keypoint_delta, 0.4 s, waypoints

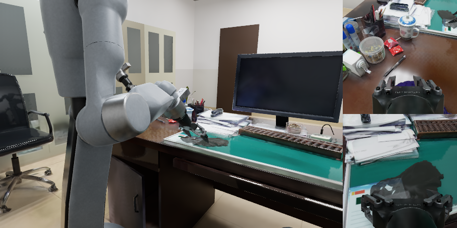R 126 304 884, 53 74 42, 62 -1 -78, 102. L -191 195 1318, 63 75 -22, -33 0 -94, 44. Camera 313, 0 21 98, 100 0 0

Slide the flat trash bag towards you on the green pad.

R497473510498499501498502501 L500500500499499495502499504
